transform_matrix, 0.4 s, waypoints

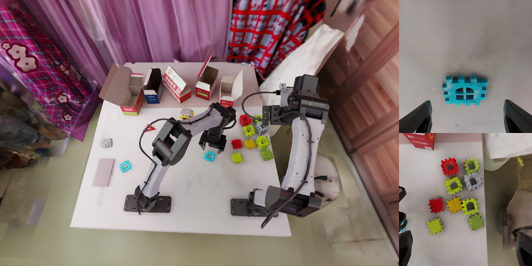R 278 -272 294, 44 1 -90, 2 -100 0, 98. L 249 -42 43, -23 5 -97, -27 -96 1, 69. Camera -140 3 944, 47 1 -88, 4 -100 0
right matrix: 0.896 0.016 0.445 0.278 0.015 -1.000 0.006 -0.272 0.445 0.001 -0.896 0.294; gripper: 0.098
left matrix: 0.933 -0.274 -0.235 0.249 -0.269 -0.962 0.052 -0.042 -0.240 0.015 -0.971 0.043; gripper: 0.069

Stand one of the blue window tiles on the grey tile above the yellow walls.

right matrix: 0.895 0.016 0.445 0.278 0.015 -1.000 0.006 -0.272 0.445 0.001 -0.896 0.294
left matrix: 0.925 -0.276 -0.262 0.237 -0.265 -0.961 0.077 -0.036 -0.273 -0.001 -0.962 0.037; gripper: 0.070
